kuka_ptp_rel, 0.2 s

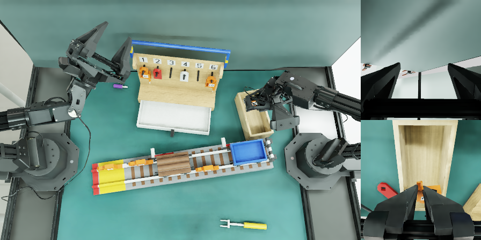R joints -40 -14 41 0 59 -143, 167 -274 114, 0 1 -100, -19 98 1, 5. L joints 17 -29 40 -49 -51 -68, 214 164 469, 76 -52 39, 1 62 79, 66. Camera -198 26 1035, 33 -2 -94, -1 -100 1

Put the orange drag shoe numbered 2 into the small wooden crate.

R: PTP_REL {A1 0.01, A2 1.69, A3 1.89, A4 0.07, A5 -3.56, A6 -0.04}
R: GRIP(0.0)
L: GRIP(67.1)
